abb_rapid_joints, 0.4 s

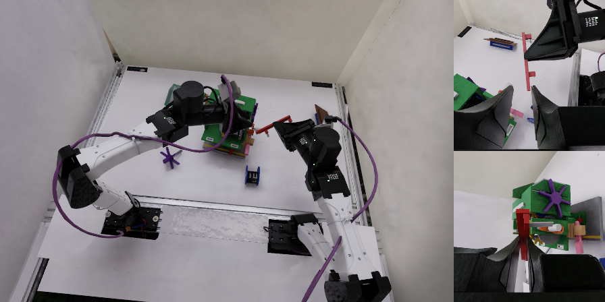R joints 12 43 44 -13 -9 68, 280 -183 298, 91 36 -22, -6 -39 -92, 10. L joints -47 84 75 1 26 -2, 264 -82 334, 30 -94 -13, -95 -31 9, 28. Camera -161 -50 922, 47 3 -88, 10 -99 2
T_ROB_R: MoveAbsJ [11.8,43.1,43.9,-13.2,-9.0,68.5], vmax, fine, tool0;
T_ROB_R: g_MoveTo 10.1;
T_ROB_L: MoveAbsJ [-47.3,84.3,75.3,0.6,25.8,-1.9], vmax, fine, tool0;
T_ROB_L: g_MoveTo 27.9;

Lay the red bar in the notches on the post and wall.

T_ROB_R: MoveAbsJ [13.6,42.9,43.8,-7.6,-5.1,69.5], vmax, fine, tool0;
T_ROB_R: g_MoveTo 0.0;
T_ROB_L: g_MoveTo 27.6;
